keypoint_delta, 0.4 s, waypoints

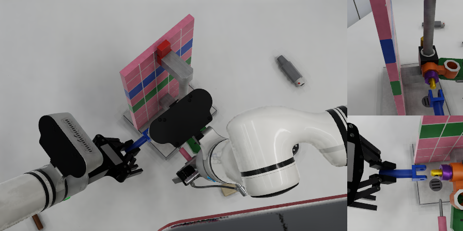R 37 727 185, -17 96 23, 77 -1 64, 9. L -79 724 211, 53 69 49, 65 3 -76, 12. Camera 831, 0 93 36, 100 0 0

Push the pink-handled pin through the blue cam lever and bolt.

R494501505507500506492500494 L500500500492500509508500491
